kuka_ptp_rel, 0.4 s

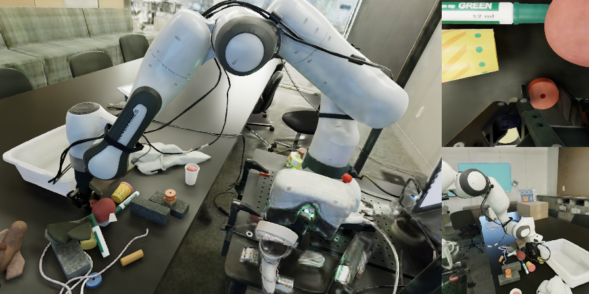R joints 24 61 -6 -90 6 155 24, 652 201 14, 10 -1 -99, 15 99 0, 34. Camera 181 675 644, 16 -84 -52, -95 -28 16

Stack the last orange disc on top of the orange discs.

PTP_REL {A1 0.39, A2 -3.44, A3 -0.31, A4 -3.04, A5 0.10, A6 -0.45, A7 0.47}
GRIP(0.0)
